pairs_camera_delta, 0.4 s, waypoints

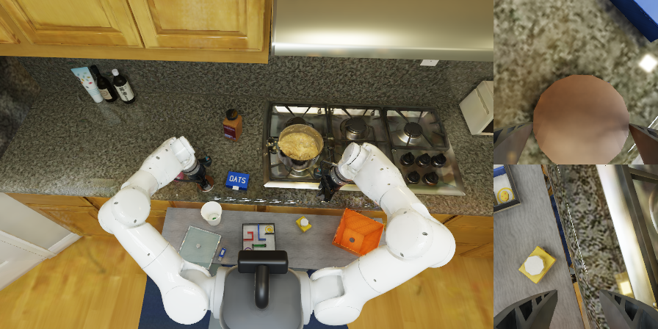R 289 107 1142, -23 43 87, 31 -82 48, 31. L -190 80 1288, 18 40 90, 56 71 -43, 75. Camera 1172, -1 -51 -86

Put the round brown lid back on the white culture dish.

R: position x=+0 y=+0 z=+0 rotation rx=-0.2 ry=-0.2 rz=+0.9 grip=-1 | L: position x=+1 y=+4 z=+6 rotation rx=+0.1 ry=-0.1 rz=-0.2 grip=-41
